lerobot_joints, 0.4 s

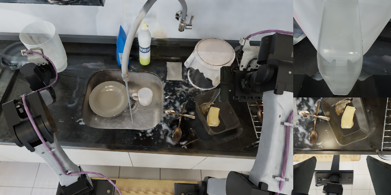R joints -10 86 110 -87 -4 -10, 276 -272 306, 47 0 -88, 2 -100 1, 87. L joints 30 119 67 41 15 2, 521 477 112, 95 25 -19, 25 -97 1, 20. Camera -32 0 849, 48 1 -88, 4 -100 1
{"right_j1.pos": -10.0, "right_j2.pos": 85.7, "right_j3.pos": 110.3, "right_j4.pos": -87.2, "right_j5.pos": -4.5, "right_j6.pos": -10.2, "right_grip.pos": 100, "left_j1.pos": 29.6, "left_j2.pos": 119.3, "left_j3.pos": 67.4, "left_j4.pos": 40.7, "left_j5.pos": 14.7, "left_j6.pos": 2.3, "left_grip.pos": 23}

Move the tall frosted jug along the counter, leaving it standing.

{"right_j1.pos": -10.0, "right_j2.pos": 85.7, "right_j3.pos": 110.3, "right_j4.pos": -87.2, "right_j5.pos": -4.5, "right_j6.pos": -10.2, "right_grip.pos": 100, "left_j1.pos": 29.1, "left_j2.pos": 121.4, "left_j3.pos": 69.8, "left_j4.pos": 40.1, "left_j5.pos": 13.2, "left_j6.pos": 1.9, "left_grip.pos": 48}
